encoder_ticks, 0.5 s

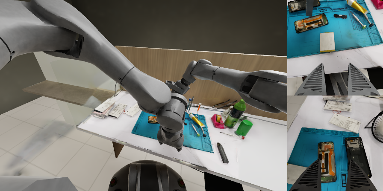R joints -10 -30 -76 -55 18 -28 70, 396 -99 69, 8 43 -90, 98 -17 0, 88. L joints -25 9 124 -124 -159 -9 55, 128 -101 59, 33 -15 -93, -41 -91 0, 76. Base. Camera -236 28 569, 86 1 -52, 1 -100 1
1929,1706,1181,1417,2249,1724,2846,88,1764,2152,3459,632,235,1947,2673,76,0,0,2048

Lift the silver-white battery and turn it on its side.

1929,1706,1181,1417,2248,1724,2846,88,1764,2152,3459,632,235,1947,2673,76,24,-4,2065
